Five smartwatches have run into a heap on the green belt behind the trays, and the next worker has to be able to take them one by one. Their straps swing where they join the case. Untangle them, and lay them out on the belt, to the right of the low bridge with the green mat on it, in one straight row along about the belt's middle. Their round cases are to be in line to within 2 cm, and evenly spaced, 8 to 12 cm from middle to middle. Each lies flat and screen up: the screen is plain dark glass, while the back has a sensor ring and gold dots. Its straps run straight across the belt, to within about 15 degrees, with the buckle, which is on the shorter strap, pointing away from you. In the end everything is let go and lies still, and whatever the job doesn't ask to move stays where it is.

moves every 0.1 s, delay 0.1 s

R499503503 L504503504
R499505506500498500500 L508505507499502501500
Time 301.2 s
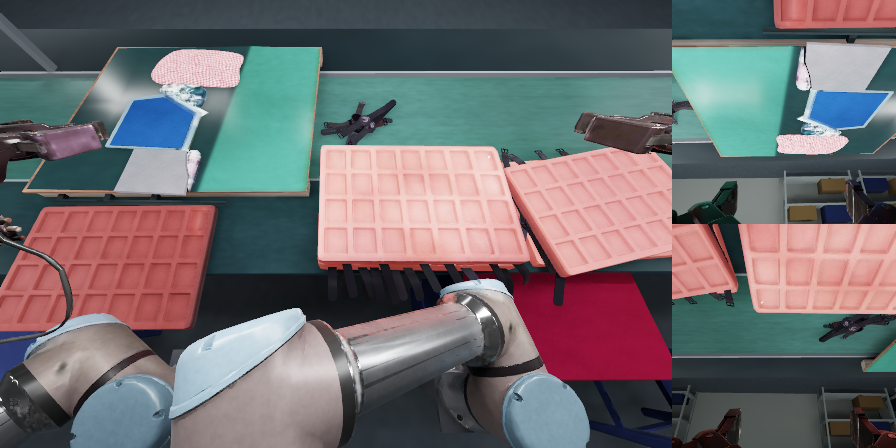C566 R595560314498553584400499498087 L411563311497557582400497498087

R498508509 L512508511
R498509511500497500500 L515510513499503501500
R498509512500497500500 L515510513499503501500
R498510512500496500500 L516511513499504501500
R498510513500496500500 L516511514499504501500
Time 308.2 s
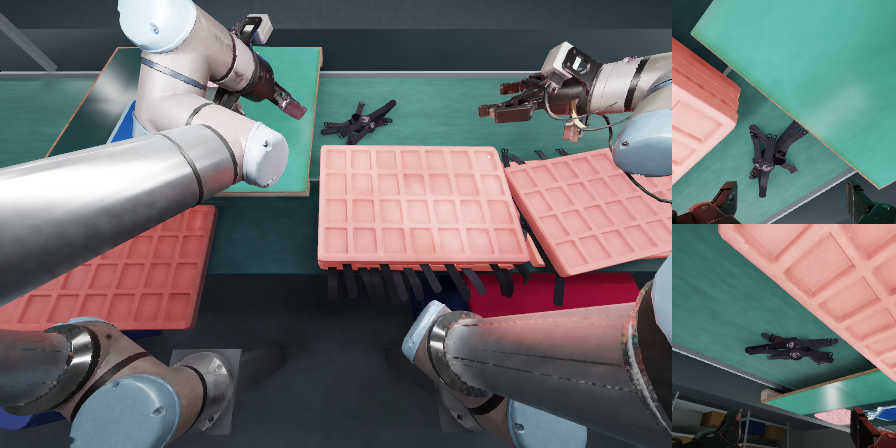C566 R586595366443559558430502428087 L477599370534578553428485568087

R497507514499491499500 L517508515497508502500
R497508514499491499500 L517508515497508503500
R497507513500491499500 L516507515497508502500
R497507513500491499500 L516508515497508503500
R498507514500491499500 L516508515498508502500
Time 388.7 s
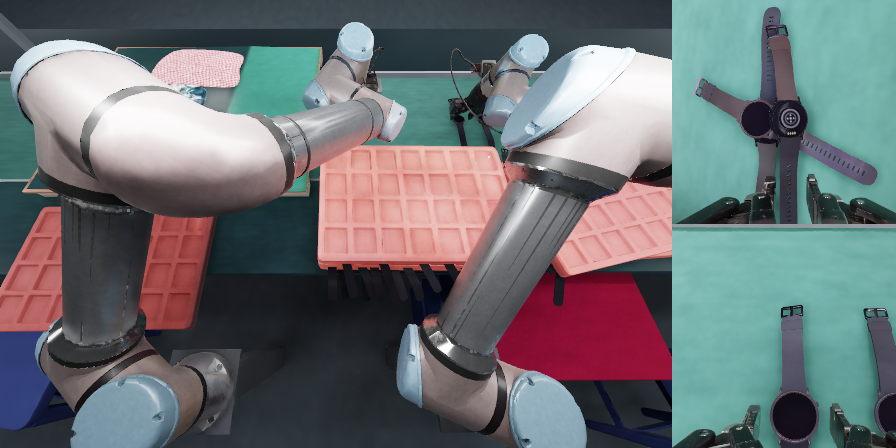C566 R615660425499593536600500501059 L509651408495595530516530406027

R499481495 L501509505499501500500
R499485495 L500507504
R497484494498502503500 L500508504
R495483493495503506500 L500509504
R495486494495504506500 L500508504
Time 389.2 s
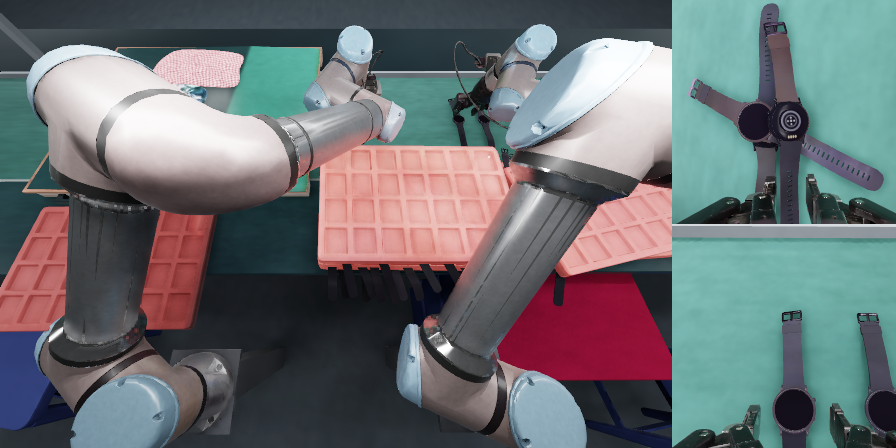C566 R614655424499594535600501501059 L509654409495596529515529406027

R492484494493505510500 L500509504
R490484493492506512500 L500509505
R491487494493505511500 L500507504
R490486493492506512500 L500508504
R490487493492506512500 L500508504
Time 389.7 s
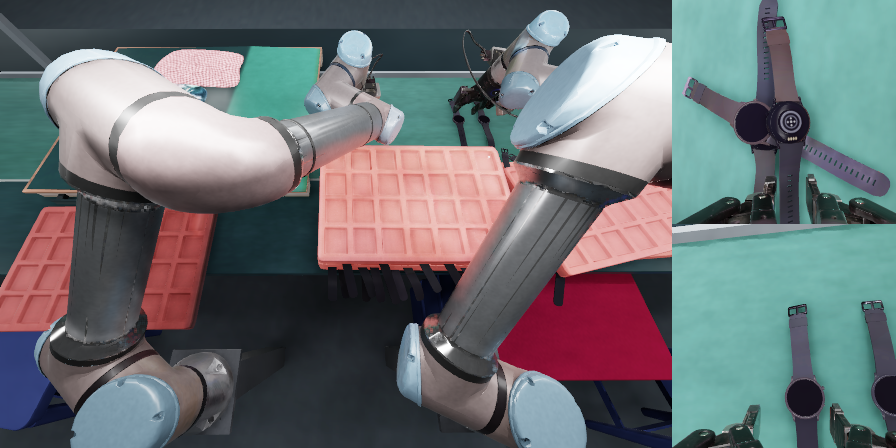C566 R612651422492595529600509496059 L509656409495596529515529405027

R490487494492506511500 L499507504
R490487494491506512500 L499507504
R490488494491505512500 L499507504
R491490494492505512500 L500507504
R491492494492505511500 L500506503
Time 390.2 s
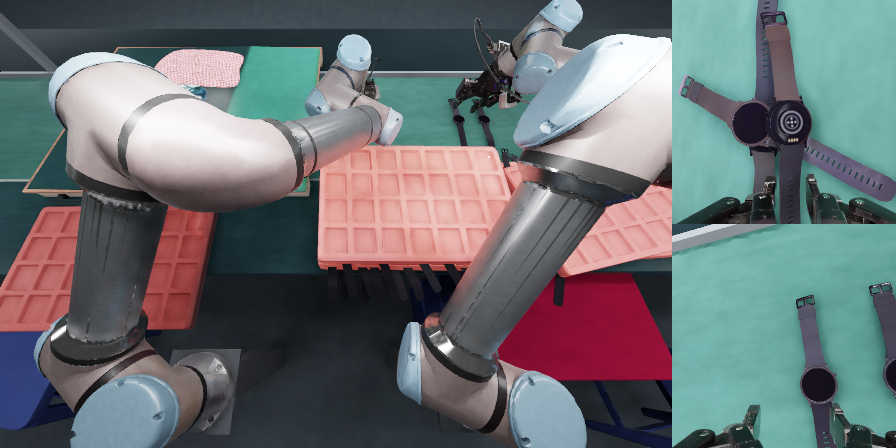C566 R609647420481596521597521489059 L509659410495596529515529405027

R492493494493505510500 L500506503
R493494495494504509500 L500505503
R494494495494504508500 L500505503
R494495496495504507500 L500504503
R495495496495503506500 L500504503
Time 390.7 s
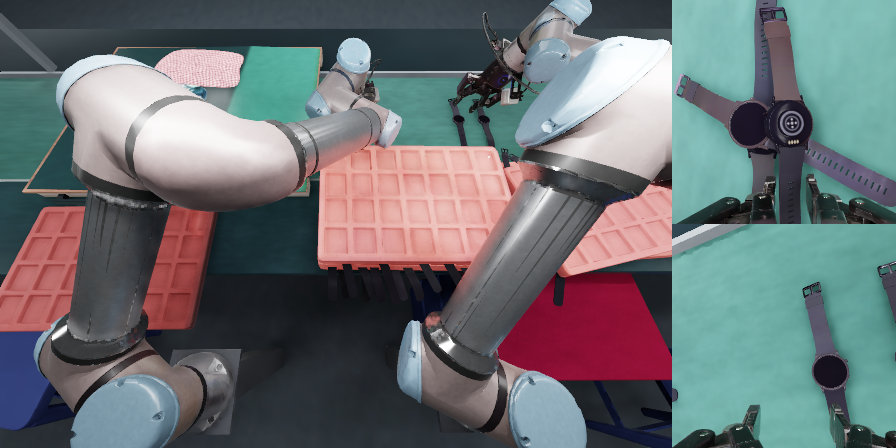C566 R607645418473595515594529483059 L509661411495596529515529405027

R495496497495503506500 L499503502
R496497497496502505500 L499502502
R496498498497502505500 L499502502
R496498498497502504500 L500502502
R497498498497502504500 L500502502
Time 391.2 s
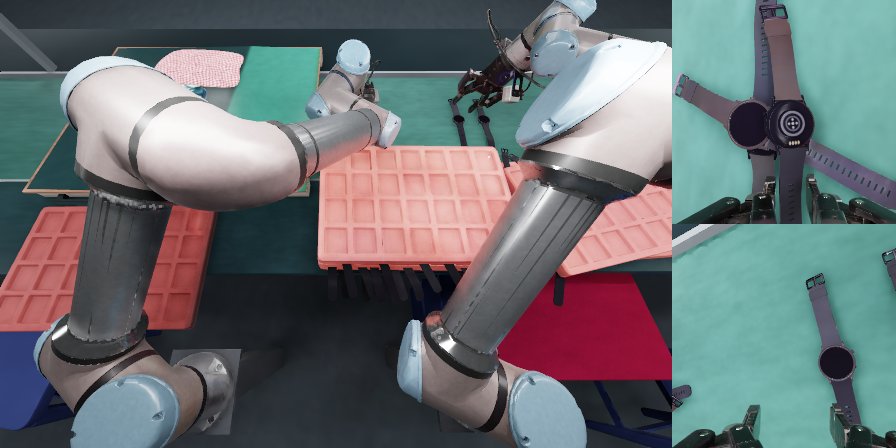C566 R605643417467594511591534479059 L509662411495596529515529406027

R497498498497502504500 L500502502
R497498498497502503500 L500502502
R497498498498502503500 L500502502
R497498498498502503500 L500502502
R497499498498502503500 L500502502
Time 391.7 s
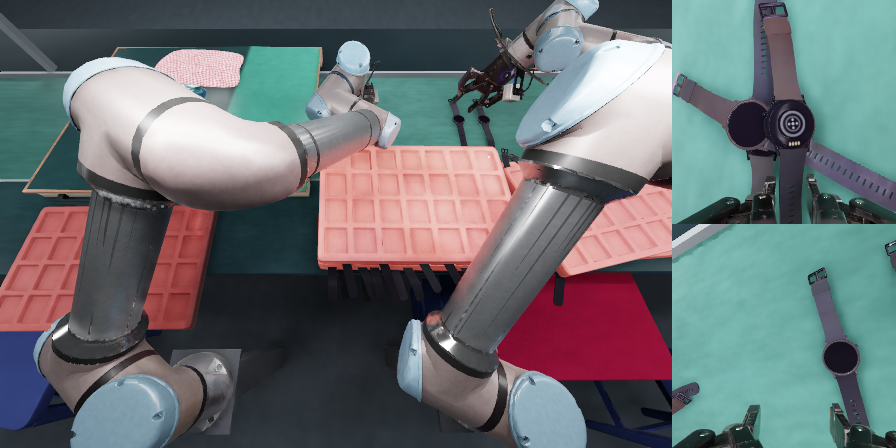C566 R604642417464593509590537476059 L509662411495596529515529406027

R497498498498502504500 L500502502
R497498498497502504500 L500502502
R498499498497501504500 L500502501
R498498498497501503500 L500501501
R498499499498501503500
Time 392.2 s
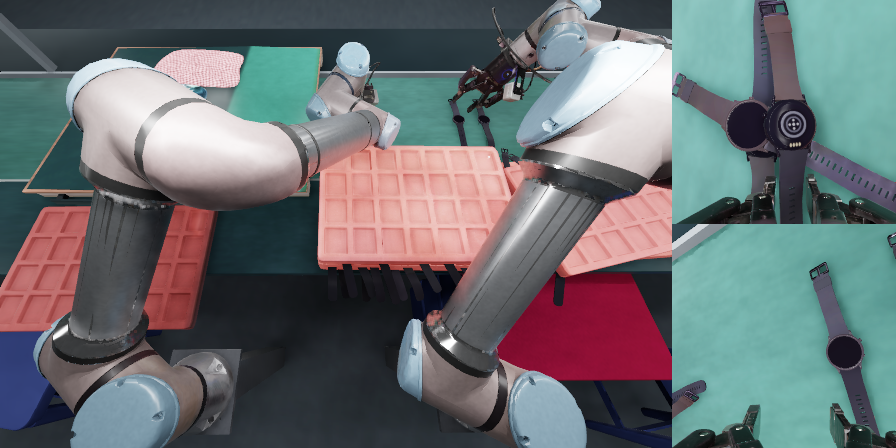C566 R604641416461592508588539473059 L509663412495596529515529406027

hold
hold
hold
hold
hold
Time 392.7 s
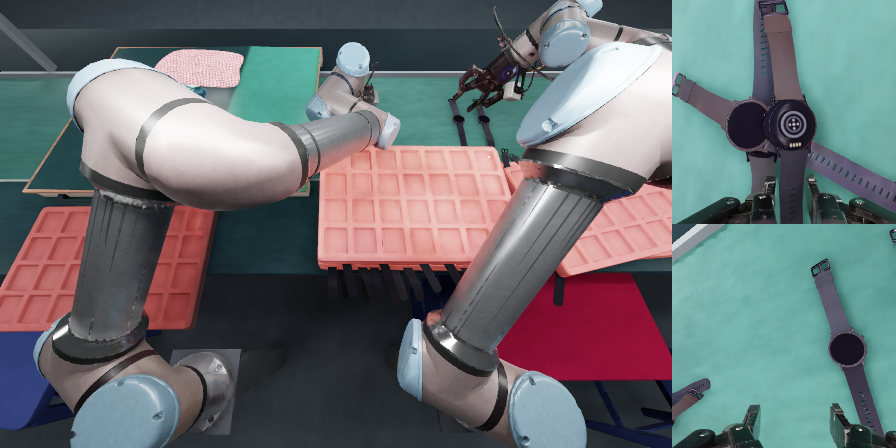C566 R603641416459591507587541472059 L509663412495596529515529406027

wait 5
L499501500499500500473
L499501500499500500473
L499501500499500500473
hold
L499500500500500500482
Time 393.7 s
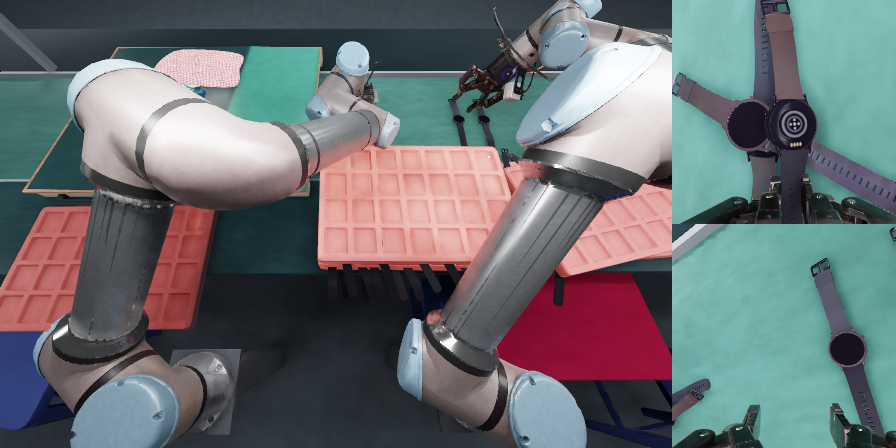C566 R603641416459591507587541472059 L509663412496596529515529405018

L499500500500500500482
L500500500500500500482
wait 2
R496496497497502504500 L500497500
R492491495493504509500 L500494500
R492491495493505510500 L500493500
R490488493491506513500 L500490500
R488487492489507514500 L500487500
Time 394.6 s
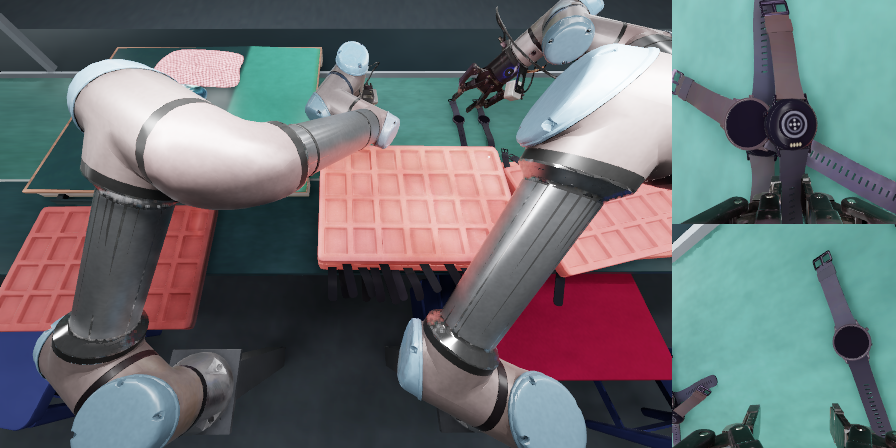C566 R602639415455589504584544469059 L509663412495596528515528405018

R490488493491506512500 L501487501
R488487493490507514500 L501487501
R488486492489507515500 L501486501
R489488494491506513500 L501487501
R489486493490507514500 L501486501
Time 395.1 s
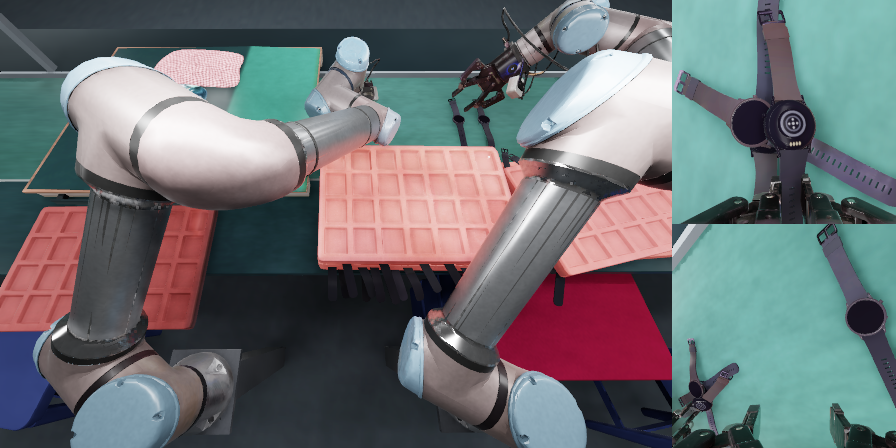C566 R598636413443582499575551458059 L509661412495596528515528405018

R488485493489508515500 L501486501
R490488494490506513500 L501487501
R489486493489507514500 L501487501
R488486493489507515500 L501486501
R490488494491506513500 L501487501
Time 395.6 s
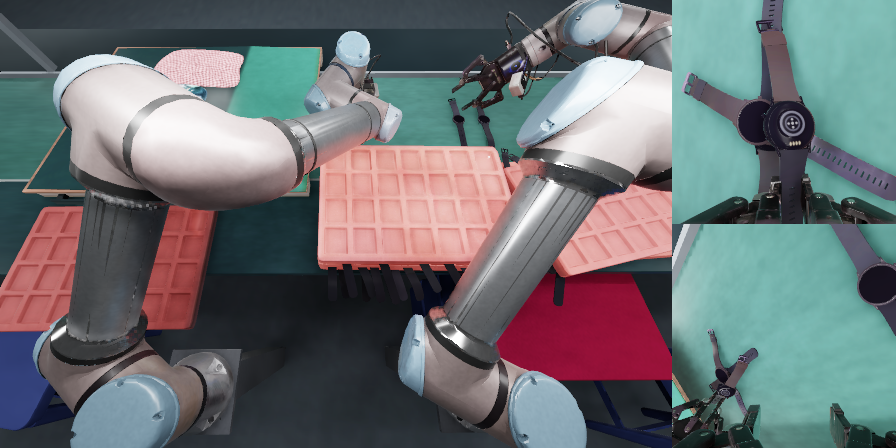C566 R595632411432573495564556448059 L509658412495596528515528405018

R488486493490507514500 L501486501
R488485493489508515500 L501485501
R489487494490506513500 L501487501
R489486493489507514500 L501486501
R488485493489507515500 L501486501
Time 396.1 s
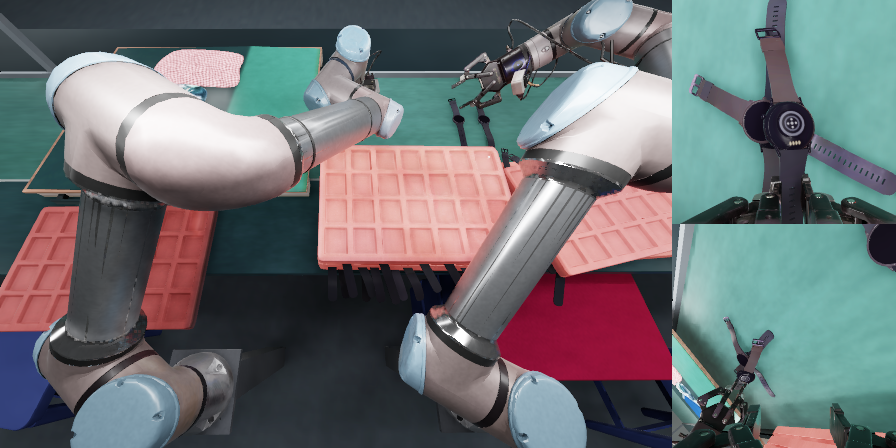C566 R591627408422562493552558437059 L509655412495596528515528405018

R490488494491506513500 L501487501
R489487494490507514500 L501487501
R488486493489507515500 L501486501
R490488494491506513500 L501487501
R489486494490507514500 L501486501
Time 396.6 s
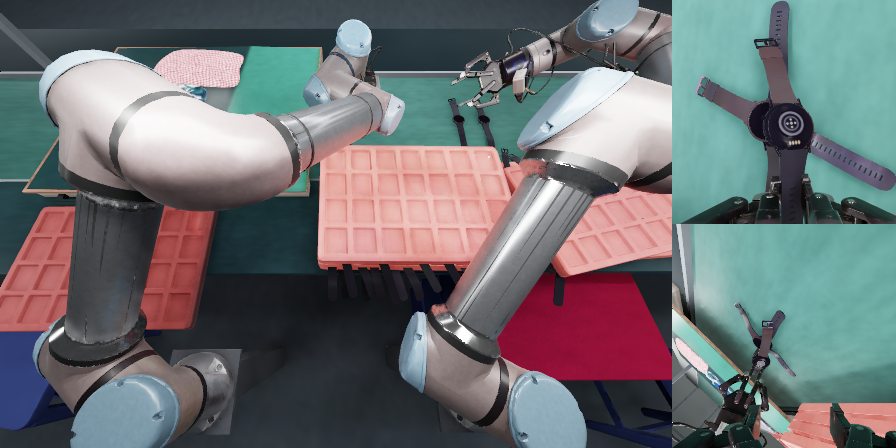C566 R588624406414550492540558429059 L509653412495596528515528405018

R489485493489508515500 L501486501
R490487495491507513500 L501487500
R489486494490507514500 L501486500
R488486493489507515500 L501486500
R490489494490506513500 L501487501
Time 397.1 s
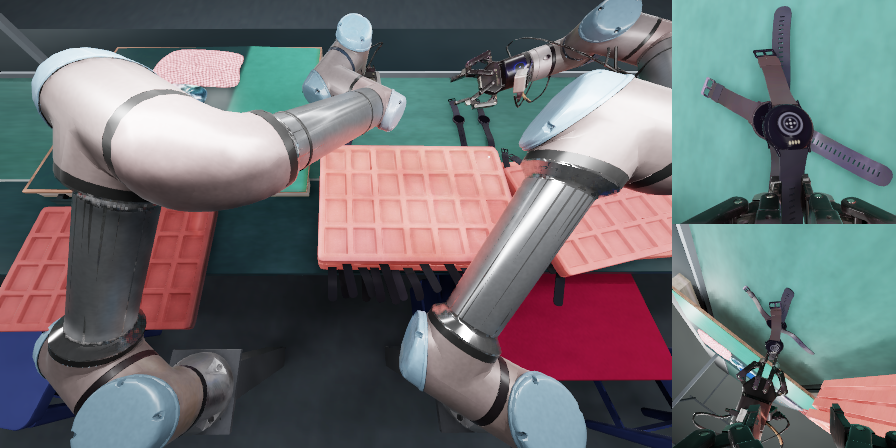C566 R585619404407535495525555420059 L509650412495596528515528405018

R492490495491505511500 L501488501
R493492496493505510500 L501489501
R494493496494504508500 L501490501
R495493497494504508500 L501491501
R495494497495503507500 L501491501
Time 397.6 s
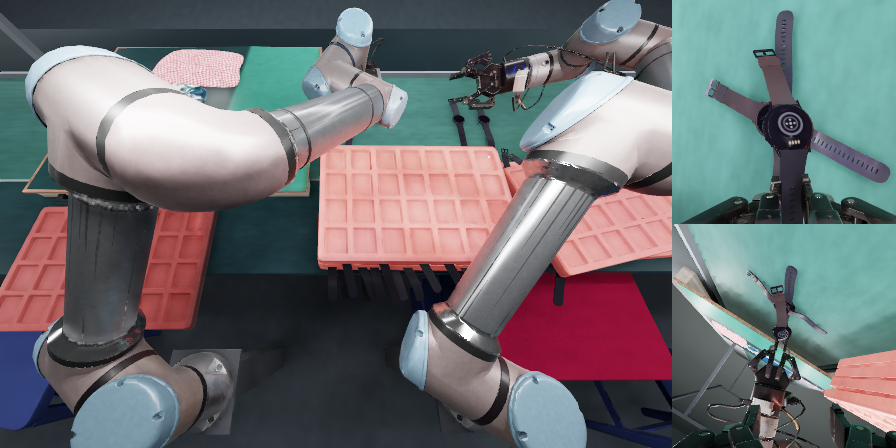C566 R582616403403525497516550415059 L509648412495596528515528405018

R496495497495503506500 L501492501
R496496497496503505500 L501492500
R494493496494504508500 L501490500
R491489494491506512500 L501488500
R492488495492505511500 L501488501
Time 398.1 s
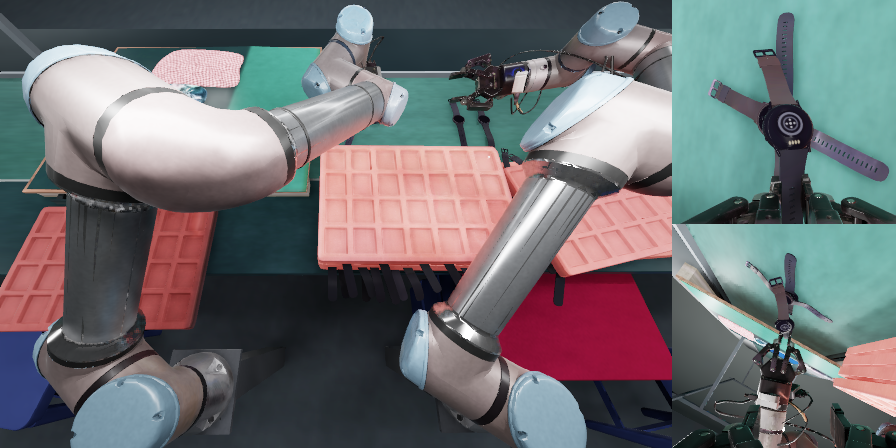C566 R580614402402517499509546412059 L509646412495596528515528405018

R494491496494504509500 L501490501
R496495498496503506500 L501492501
R498498499498502503500 L501494501
L501495501
L501495500
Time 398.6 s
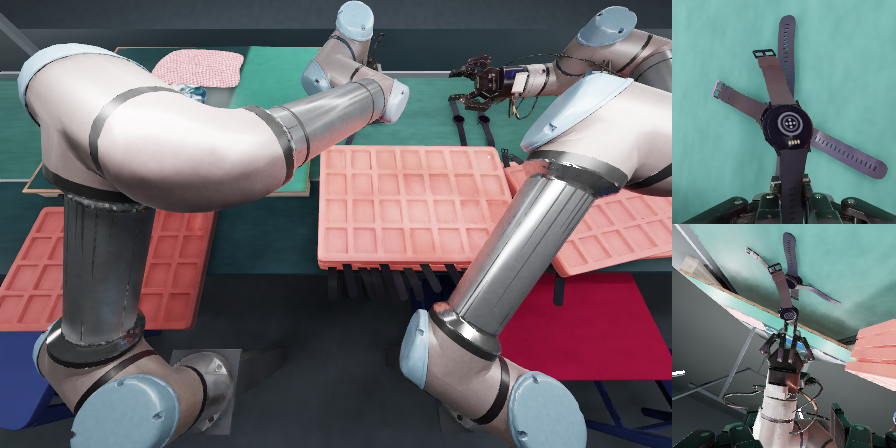C566 R579611401400509502502541409059 L509645412495596528515528405018

L501495500
L500496500
L500498500
hold
hold
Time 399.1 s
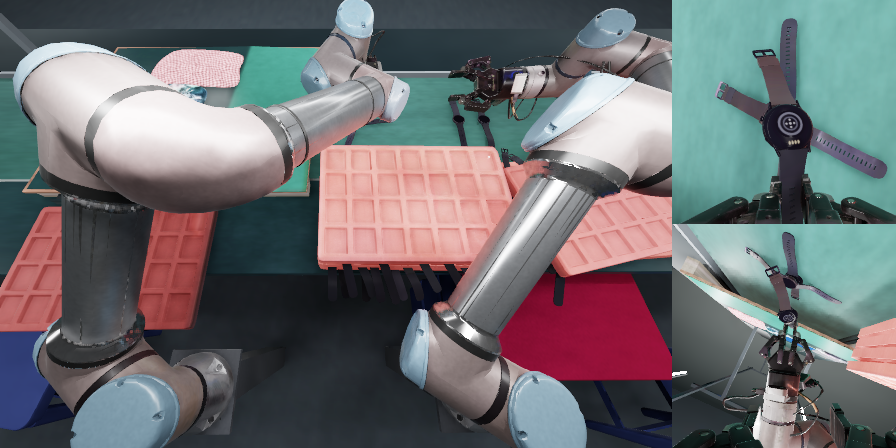C566 R579612400400509503501541409059 L509643412496596528515529405018

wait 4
L505498498497495497490
L510495496493489494490
L510495496493489494490
L513494496491485491490
L515492495489482490490
L513493496491485491490
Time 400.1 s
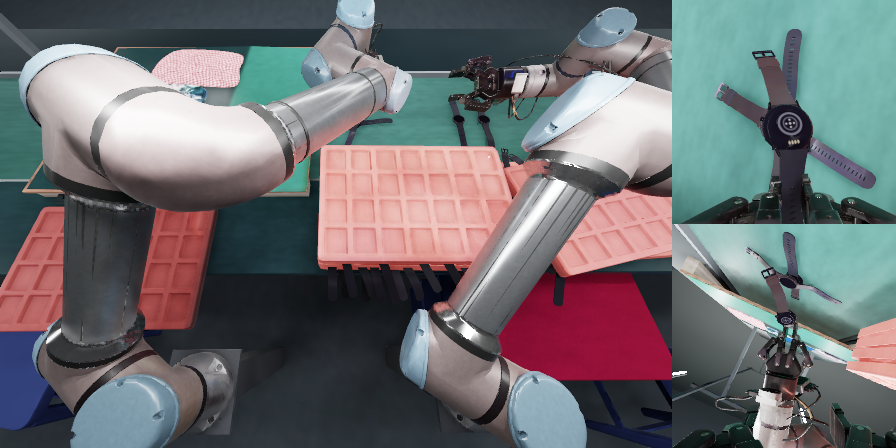C566 R579611400400509503501541409059 L511642411499597523525522406018

L514492495490483490490
L515491495489482490490
L513493496491485492490
L514492495490483491490
L516491495489482490490
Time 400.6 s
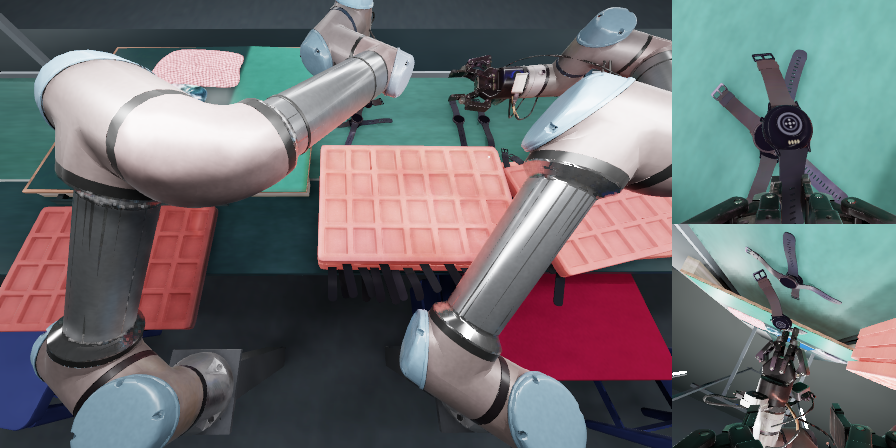C566 R579611401400509503501541409059 L516639410506599513543510410017

L513493496491485491490
L514492495489483490490
L516492495489482490490
L513493496490485491490
L515492495490483491490
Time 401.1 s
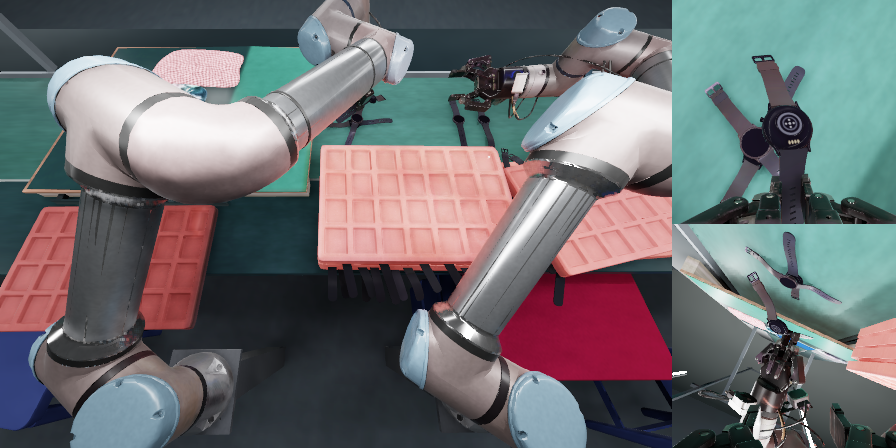C566 R579611400400509503501541409059 L520636408513599506556497418017

L516491495489481490490
L513493496491485492490
L514492496490483490490
L515491495489482489490
L513493496490485491490
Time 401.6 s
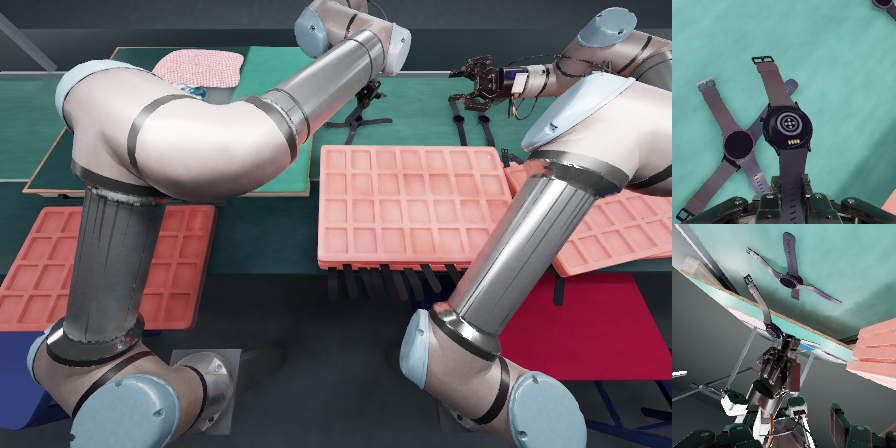C566 R579611401400509503501541409059 L524633407522597499569483430017

L515492496489483490490
L516491495488482490490
L513493496491485492490
L515492496490483491490
L516491496489482490490
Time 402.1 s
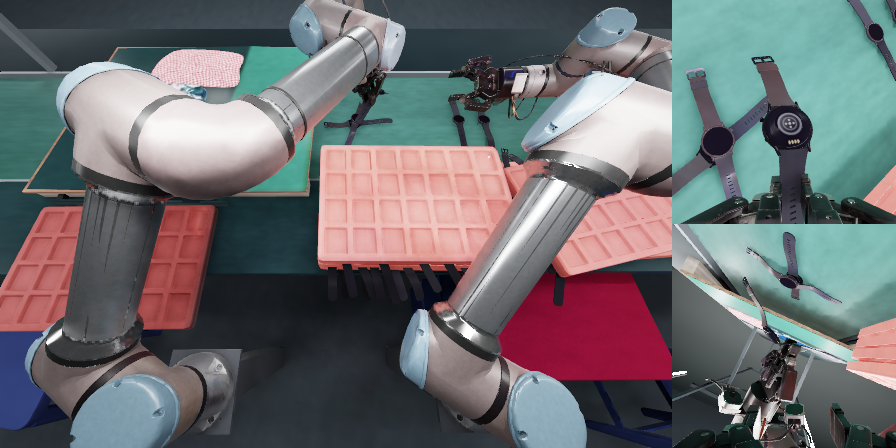C566 R579611401400509503501541409059 L529630405534594493578467447017

L513493497491485491490
L514492496490483490490
L516491495489482489490
L513492496491485491490
L515488496490483490490
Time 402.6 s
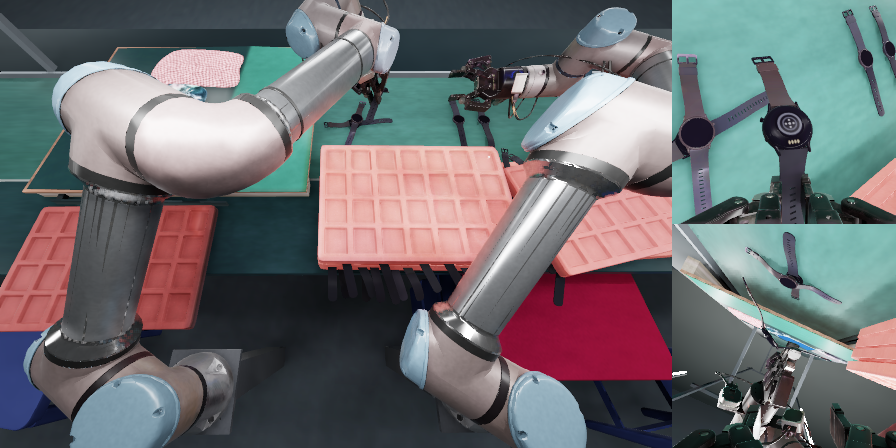C566 R579611401400509503501541409059 L534628404545589490582455465017

L516487496489481489490
L513489497491485491490
L514488496490483490490
L515487496489482490490
L513489496491485491490
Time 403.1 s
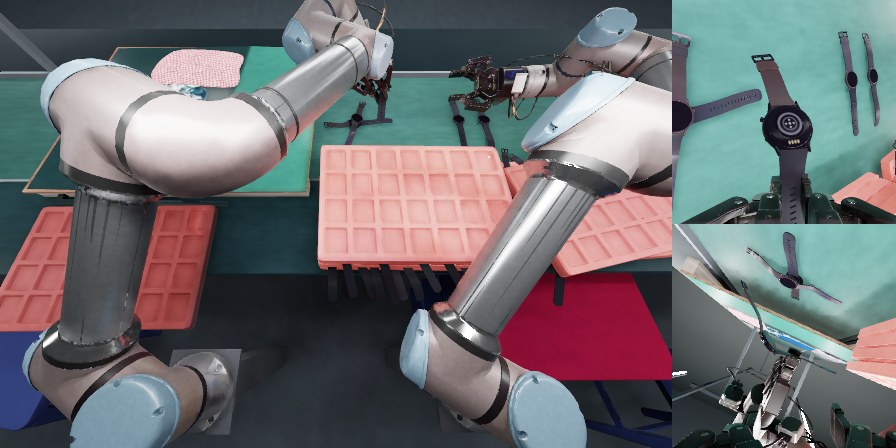C566 R579611401400509503501541409059 L538625403554583490582445483017

L514488496490483490490
L516488496489482489490
L513490496491485491490
L514489496490483490490
L515488496489482490490
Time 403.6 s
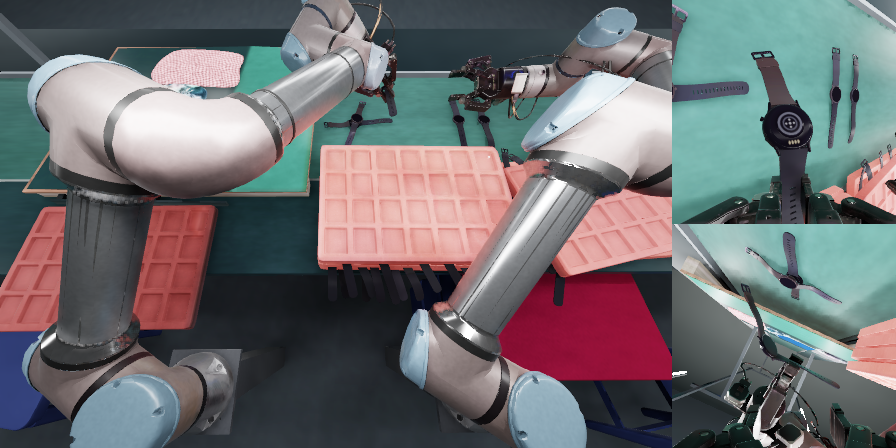C566 R579611401400509503501541409059 L542622402564576493577436503017

L513489496491485491490
L515488496490483490490
L517487495489482489490
L514489496491485491490
L515488496490483490490
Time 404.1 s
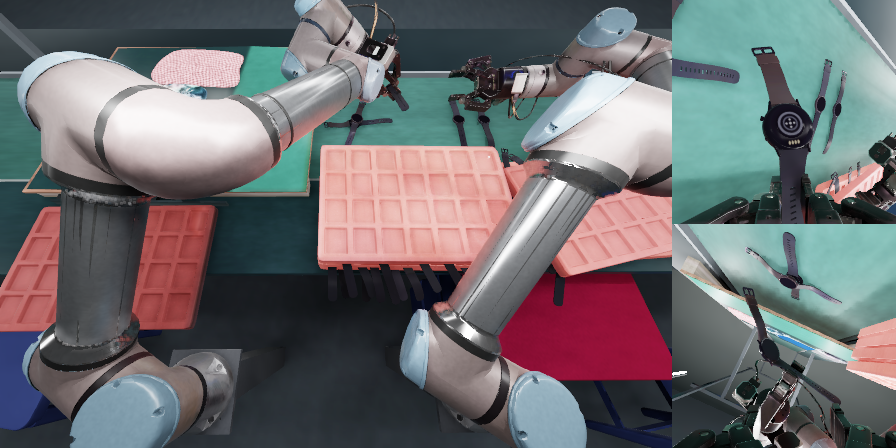C566 R579611401400509503501541409059 L547619401573568498566430525017

L516487495489482489490
L513489496491485491490
L515488495490484490490
L516488495490482490490
L514489496491485491490
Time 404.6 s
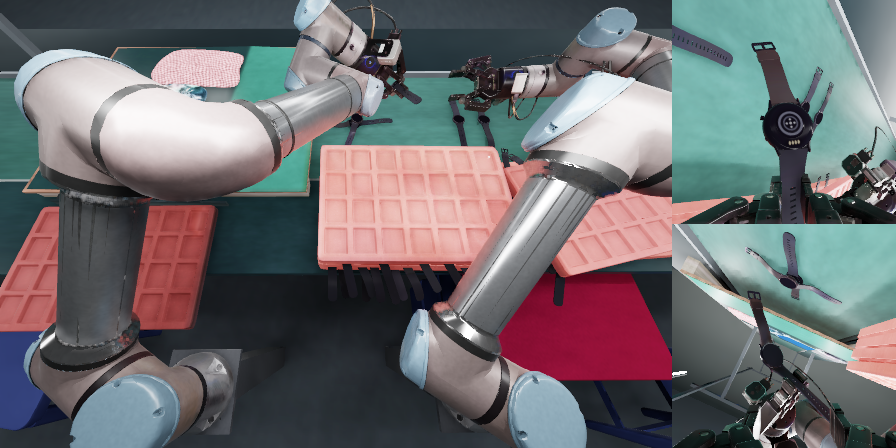C566 R579611401400509503501541409059 L551616400579561504555427541017

L515489496490483490490
L516488496489482489490
L513490497491485491490
L514488496490483490490
L515487496490482490490
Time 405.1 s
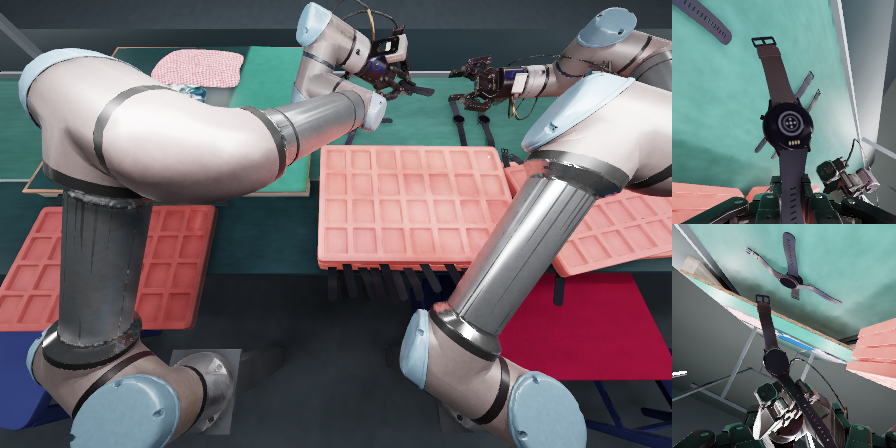C566 R579612401400509503501541409059 L555613399583554512538427557017

L513489496492485491490
L514488496490483490490
L516488496489482489490
L513490497491485491490
L515489496490483490490
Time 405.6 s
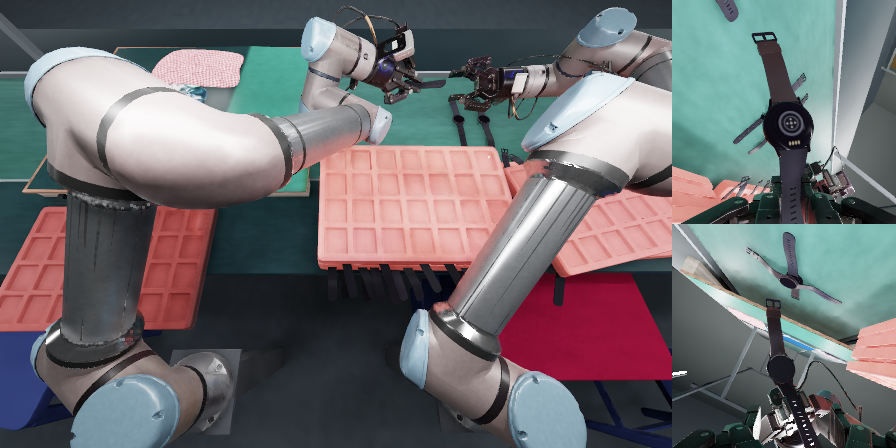C566 R579612401400509503501541409059 L560610398586546523518431570017

L515488496490482489490
L513489497491485491490
L514488496490483490490
L515487496489482489490
L513489497491485491490
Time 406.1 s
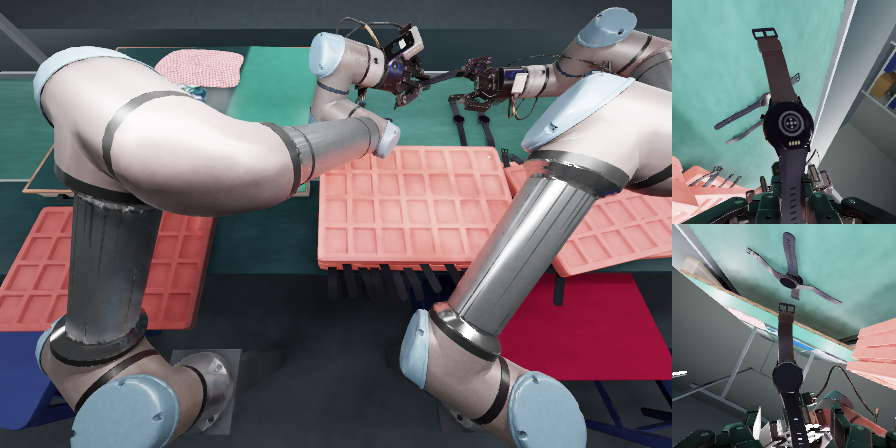C566 R579612401400509503501541409059 L564607397585541533499438579017

L509492497494489494490
L506495498497494496490
L503497499498497498490
L502498499
hold
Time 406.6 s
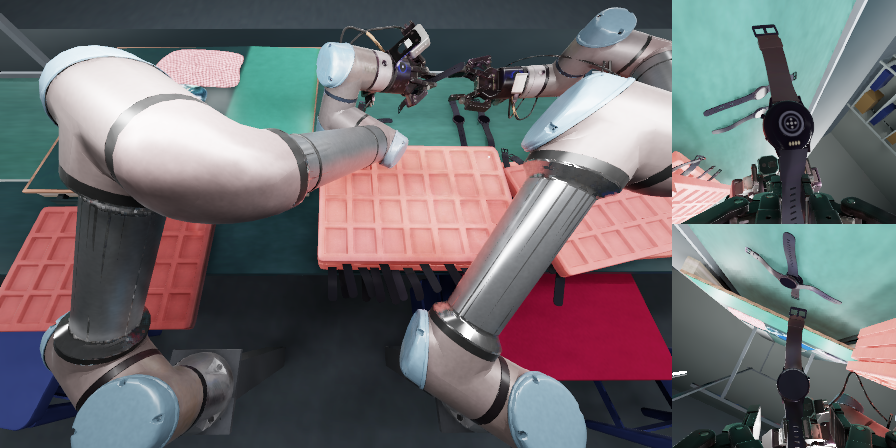C566 R579612401400509503501541409059 L566605397584538540486444582017

hold
hold
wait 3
R494501500499500501500
R489502500
R483503500498500502500
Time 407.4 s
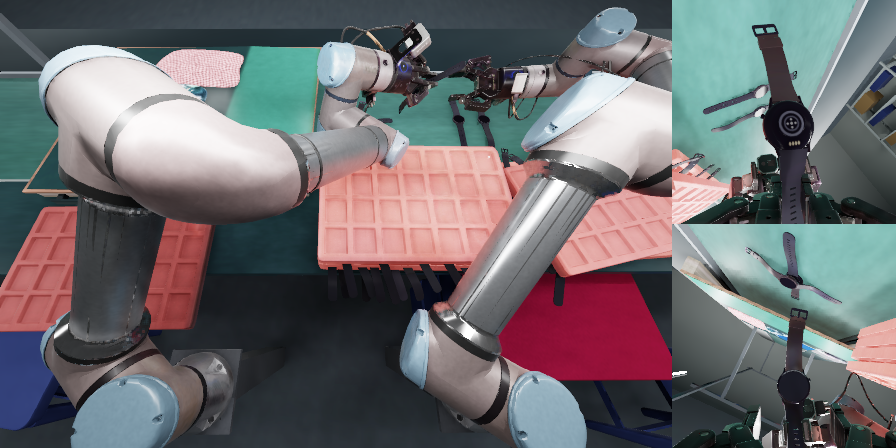C566 R578612401400509503501541409059 L567604396584537540486444582017

R479504500
R478503500499501503500
R477502500499501503500
R476502500499501503500
R477502500499501503500
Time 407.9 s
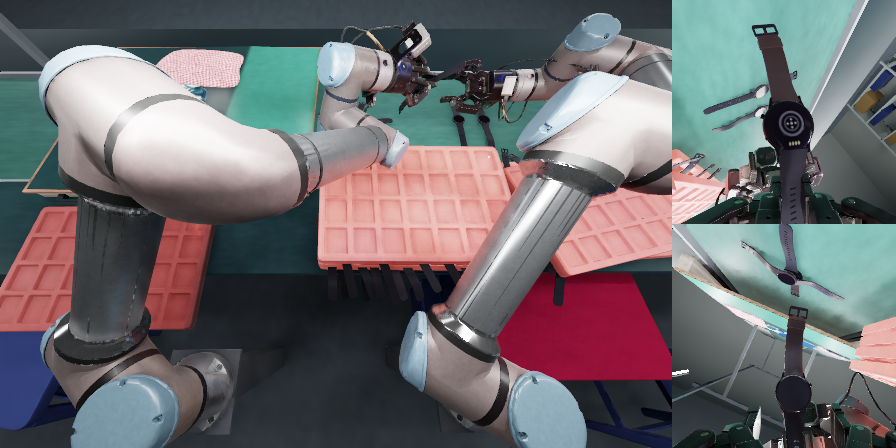C566 R573613400400506503500539408059 L567604396584538540486444582017

R481502500
R483501500
R484501500499501501500
R485501500
R485500501
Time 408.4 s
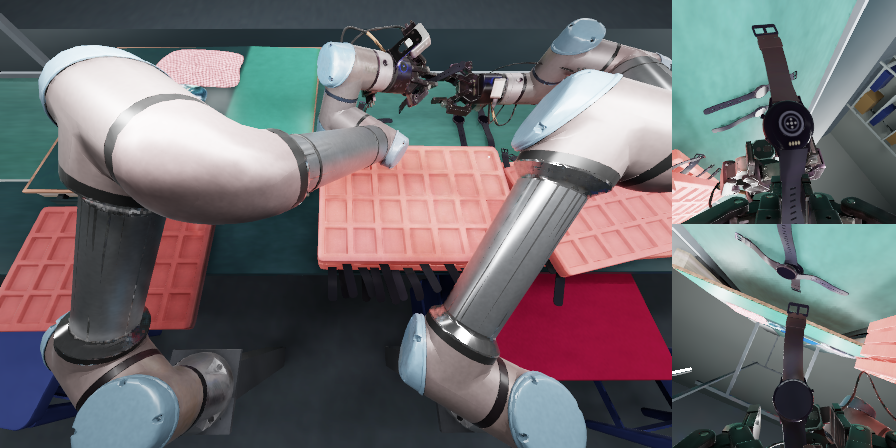C566 R567614400400504504498538408059 L567604396584538540486444582017

R485500501
R486500501
R487500501500500501500
R489500501
R490499501
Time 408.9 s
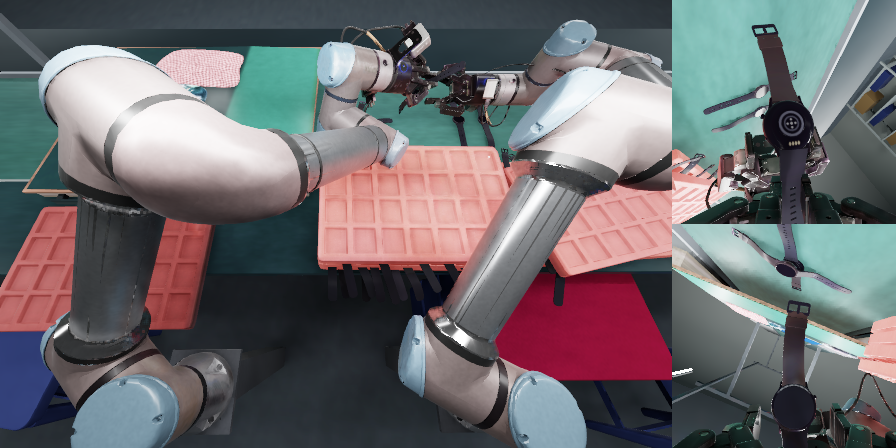C566 R563614401400504504498538407059 L567604396584538540486444582017

R491500500
R491500500
R492500500
R492500500
R494499501
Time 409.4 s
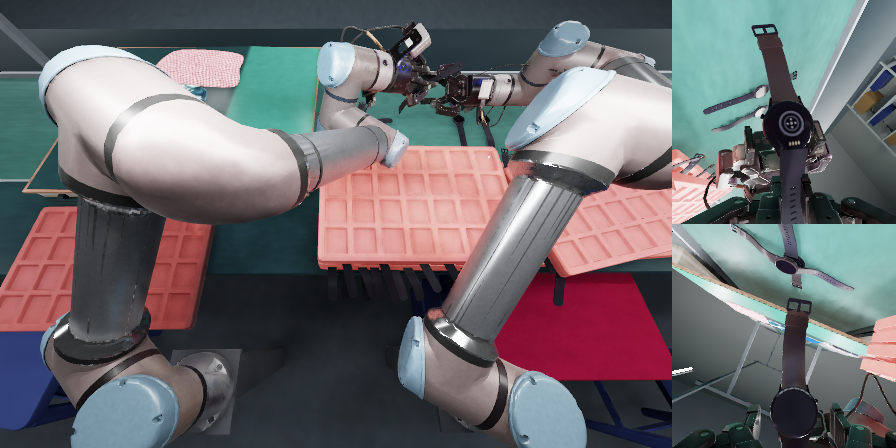C566 R560615401400503504497538407059 L567604396584538540486444582017

R494499501
R495499501
R495499500
R495499500
R495499500
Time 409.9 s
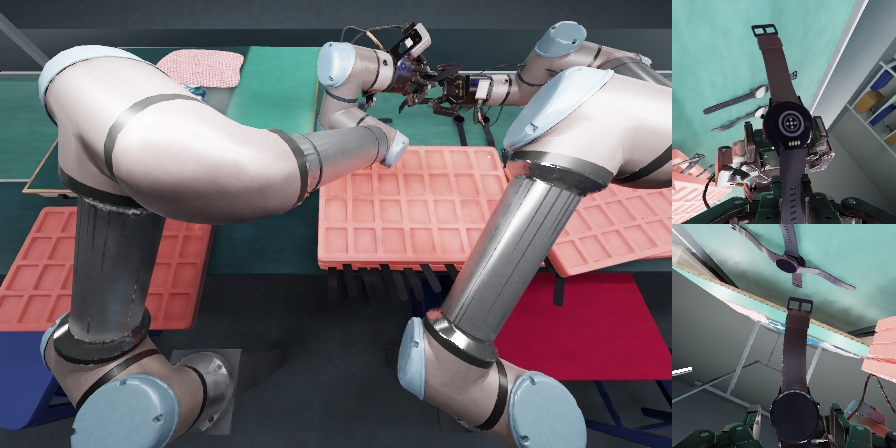C566 R558615401400503504497538407059 L567604396584537540486444582017

R495499500
R495498500
R496498500
R496498501
R496499501
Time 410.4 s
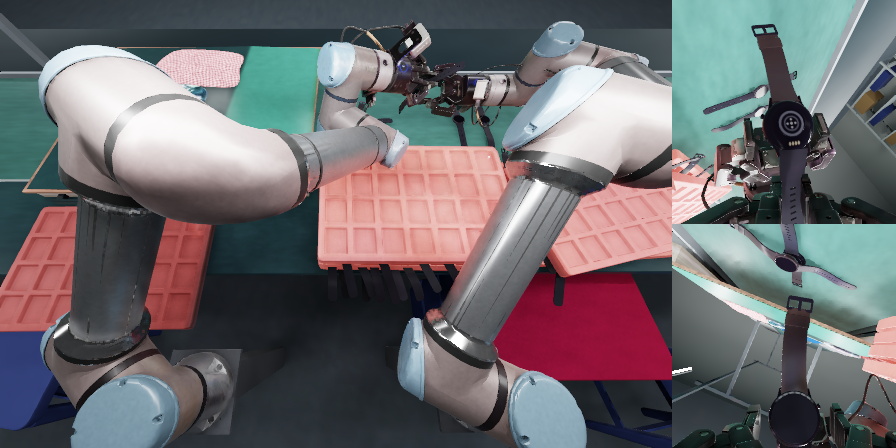C566 R557615401400503504497538407059 L567604396584537540486444582017

R495499501
R496499500
R497499500
R498499500
hold
